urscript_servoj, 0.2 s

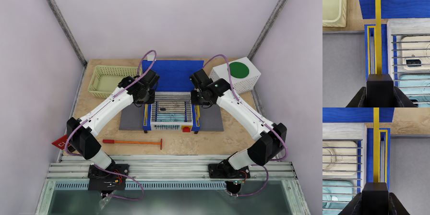R joints 33 85 82 -64 13 31, 305 -149 202, 43 2 -90, 0 -100 -3, 20. L joints -39 91 89 -66 -14 -34, 309 111 208, 43 -3 -90, -3 -100 2, 20. Camera -166 25 949, 50 1 -87, 0 -100 -1
servoj([0.5730, 1.4897, 1.4323, -1.1128, 0.2201, 0.5455]) # right
rq_move(198) # right
servoj([-0.6835, 1.5947, 1.5611, -1.1564, -0.2411, -0.6020]) # left
rq_move(197) # left

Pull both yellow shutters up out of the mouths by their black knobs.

servoj([0.6232, 1.5275, 1.4894, -1.1841, 0.2517, 0.5972]) # right
rq_move(232) # right
servoj([-0.7304, 1.6302, 1.6056, -1.2181, -0.2758, -0.6634]) # left
rq_move(234) # left
